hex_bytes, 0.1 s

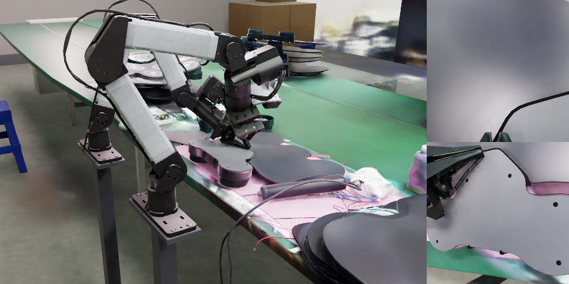R 61 350 1070, 6 75 66, 38 59 -71, 98. L 93 474 1234, 72 49 -48, -52 -8 -85, 4. Camera 526, 0 35 94, 100 0 0

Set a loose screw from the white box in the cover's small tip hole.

800800800800800800000800800800800800800B2C
